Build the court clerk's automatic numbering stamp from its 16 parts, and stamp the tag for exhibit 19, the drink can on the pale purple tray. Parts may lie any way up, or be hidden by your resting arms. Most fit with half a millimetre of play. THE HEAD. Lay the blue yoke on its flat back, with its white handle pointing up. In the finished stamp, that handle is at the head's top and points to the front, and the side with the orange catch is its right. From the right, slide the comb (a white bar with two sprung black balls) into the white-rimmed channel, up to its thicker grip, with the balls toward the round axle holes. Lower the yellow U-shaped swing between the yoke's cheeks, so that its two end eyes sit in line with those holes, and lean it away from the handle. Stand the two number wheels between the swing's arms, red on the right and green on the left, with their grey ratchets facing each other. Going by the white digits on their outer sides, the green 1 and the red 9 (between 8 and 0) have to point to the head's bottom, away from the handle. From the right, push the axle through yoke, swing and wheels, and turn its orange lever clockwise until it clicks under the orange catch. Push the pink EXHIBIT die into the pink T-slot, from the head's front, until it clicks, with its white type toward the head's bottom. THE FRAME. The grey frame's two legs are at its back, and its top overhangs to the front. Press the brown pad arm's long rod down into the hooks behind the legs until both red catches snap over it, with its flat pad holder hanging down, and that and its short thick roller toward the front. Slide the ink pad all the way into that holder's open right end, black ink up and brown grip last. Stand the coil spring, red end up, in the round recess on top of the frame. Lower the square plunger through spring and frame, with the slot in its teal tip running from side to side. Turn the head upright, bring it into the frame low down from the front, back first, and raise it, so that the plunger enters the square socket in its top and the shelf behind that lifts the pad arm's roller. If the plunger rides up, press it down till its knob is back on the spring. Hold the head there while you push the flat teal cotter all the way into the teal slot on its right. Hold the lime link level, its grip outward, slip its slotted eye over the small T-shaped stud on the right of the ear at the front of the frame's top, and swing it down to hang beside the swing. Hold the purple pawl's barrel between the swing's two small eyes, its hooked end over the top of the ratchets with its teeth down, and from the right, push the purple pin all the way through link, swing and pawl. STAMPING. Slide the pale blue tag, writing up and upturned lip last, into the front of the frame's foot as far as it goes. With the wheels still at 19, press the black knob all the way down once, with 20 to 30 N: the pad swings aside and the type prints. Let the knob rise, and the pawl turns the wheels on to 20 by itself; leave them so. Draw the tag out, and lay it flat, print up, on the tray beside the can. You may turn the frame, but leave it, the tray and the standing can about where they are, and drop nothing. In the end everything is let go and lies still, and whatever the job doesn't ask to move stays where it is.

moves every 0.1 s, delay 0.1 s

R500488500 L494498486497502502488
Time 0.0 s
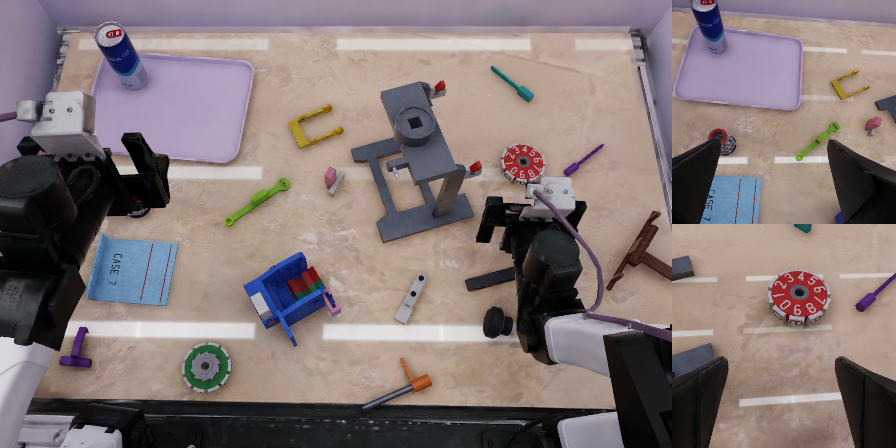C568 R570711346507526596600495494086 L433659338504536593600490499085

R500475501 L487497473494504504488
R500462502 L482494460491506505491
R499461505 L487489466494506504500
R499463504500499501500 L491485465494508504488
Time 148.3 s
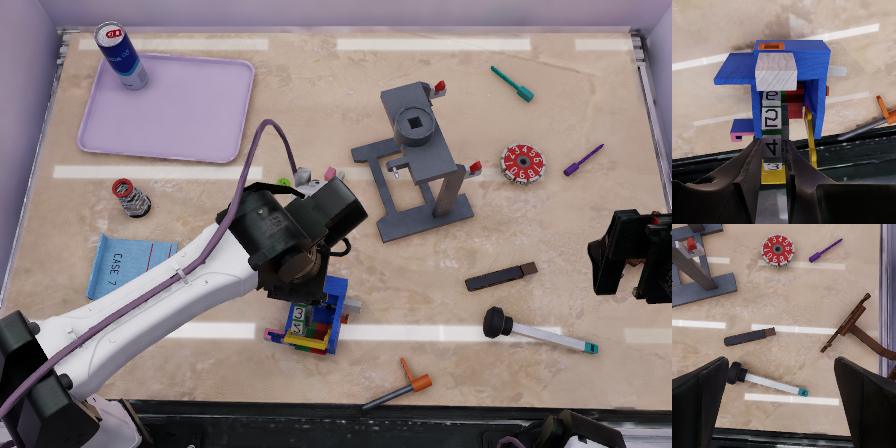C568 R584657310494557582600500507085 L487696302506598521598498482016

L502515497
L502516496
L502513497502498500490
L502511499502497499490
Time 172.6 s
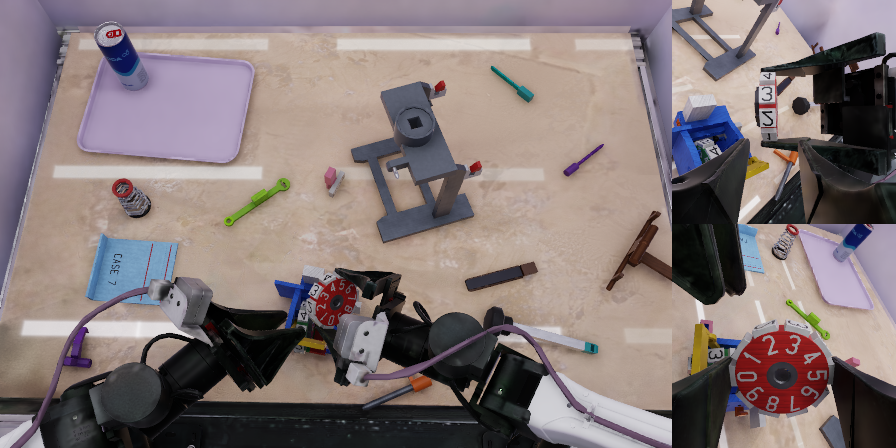C568 R494683298410514541530452583075 L484676290572510569561443445038

R500498502
hold
hold
R501502500
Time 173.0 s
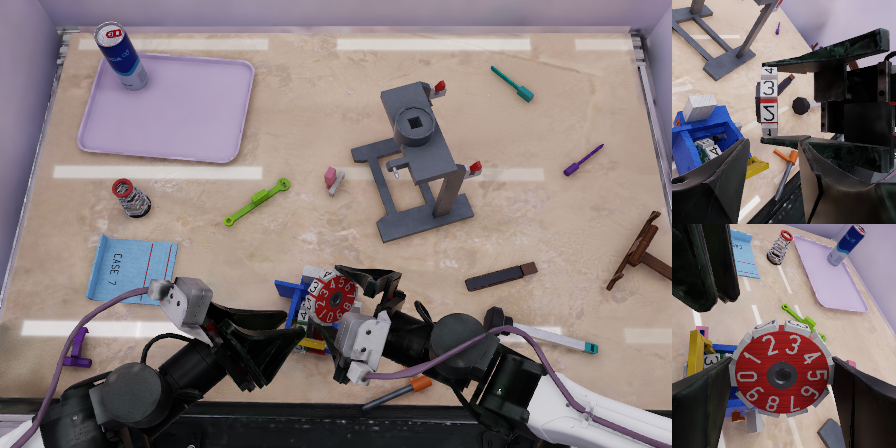C568 R494682298410513542531452582075 L484676290572510569561443445038

R501502500
R501502500
R501502500
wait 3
L504498502501500499500
L508495505502501498500
L511496508
L511496509
L511495508502502498500
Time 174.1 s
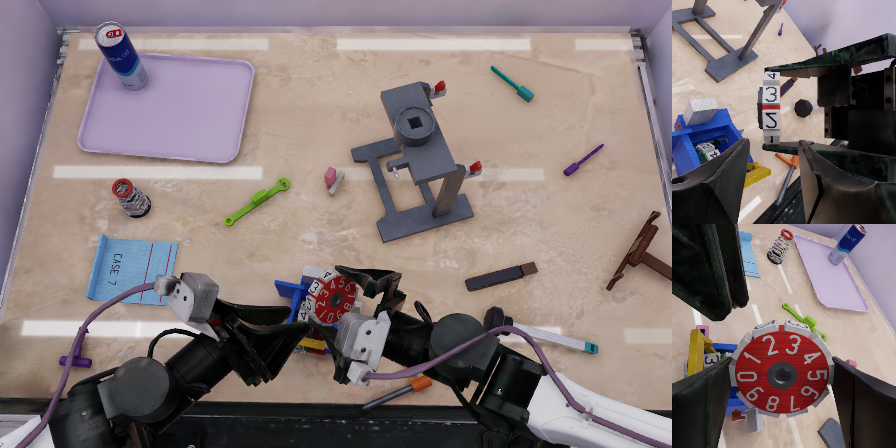C568 R494682298410513542531452582075 L486677292570512570563444446038

L511493506503503498500
L510492504503503498500
L508492503503503498500
L507493503502502498500
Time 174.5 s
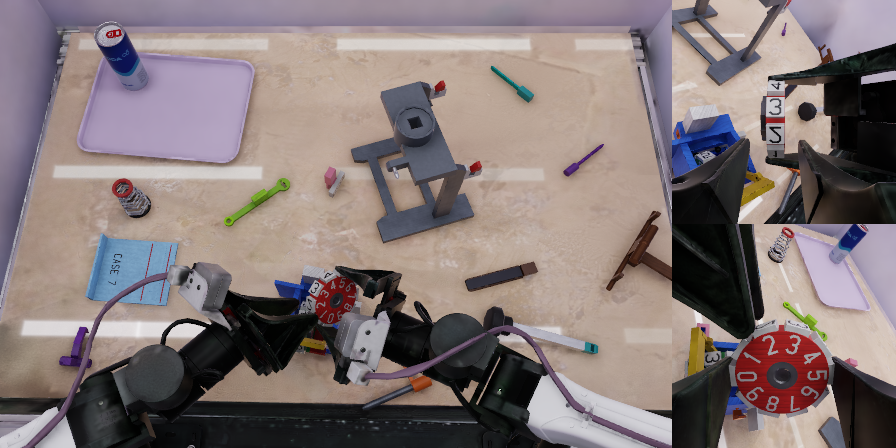C568 R494683298410514542531452582075 L489679295570513570563444447038

L506496504502501499500
L506496503
L505495501
L503494500
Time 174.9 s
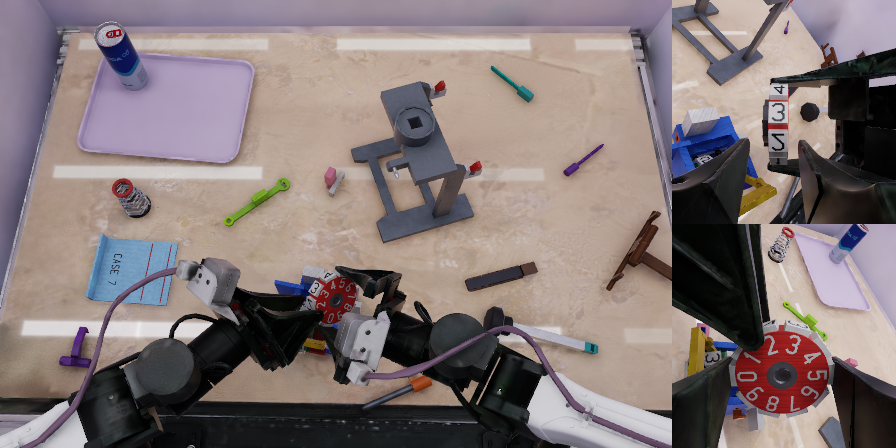C568 R494683298410514542531452582075 L490680296570514570564444447038

L502492499502502499500
L502494499
L502495499
L502497498
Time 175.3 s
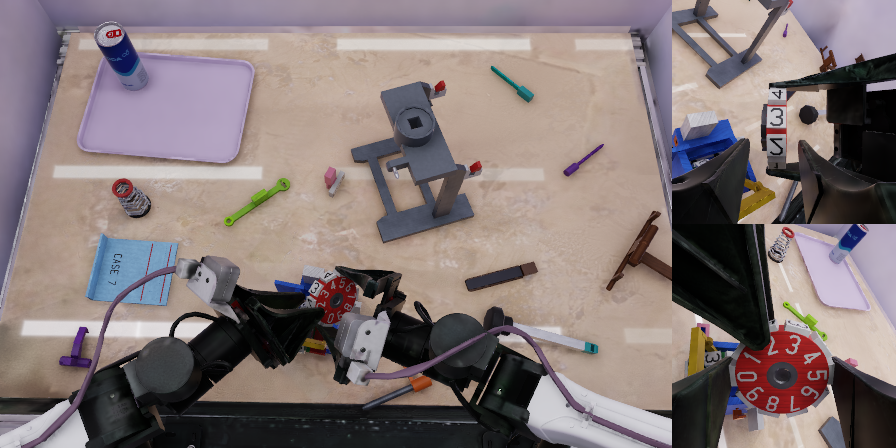C568 R494683298410514542531452582075 L490679297570513570563444447038

L501498498
L501498499
L500498499
hold
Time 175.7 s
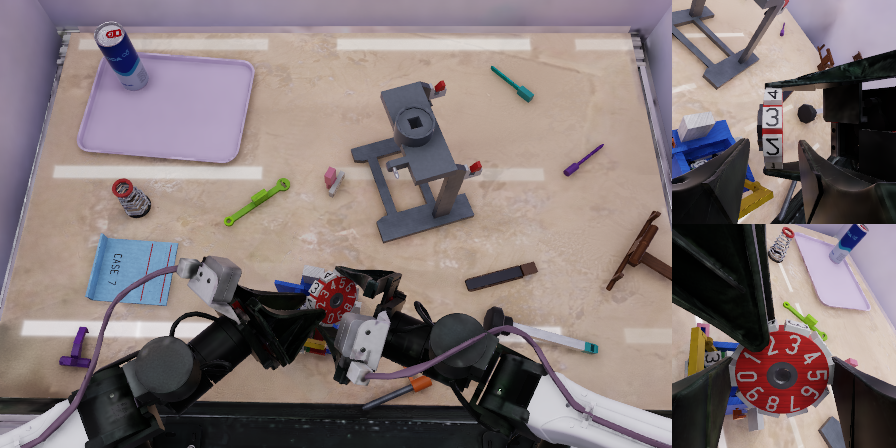C568 R494683298410514542531452582075 L490678296571512569563445445038

hold
hold
L499500500500500500462
L500501500500500500462
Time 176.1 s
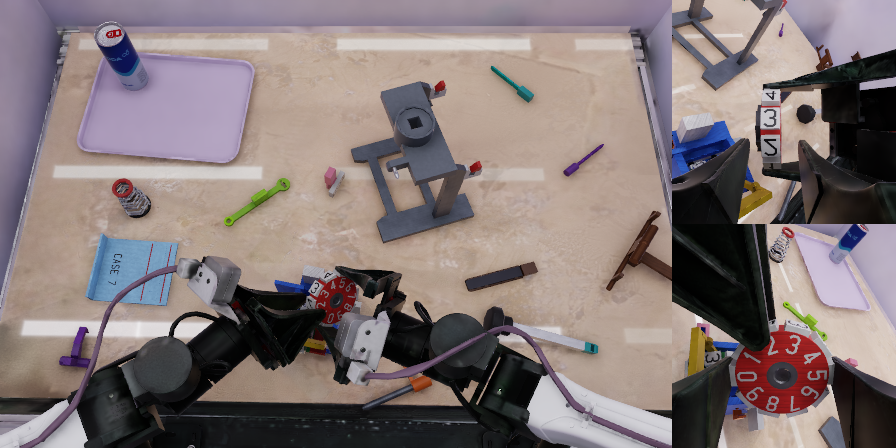C568 R494683298410514542531452582075 L490678296571512569562445445025

L500501500500500500476
L501501499500500500486
L500501499500500500486
L500501499500500500486
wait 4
R500499500500500500514
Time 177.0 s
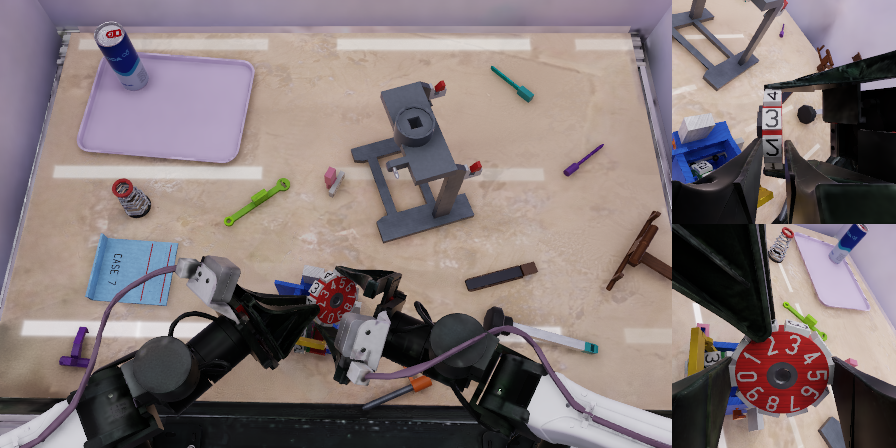C568 R494683298410514542531452582075 L490678296571512569563445445015

R500499500500500500511
R500499500500500500511
hold
R499502500
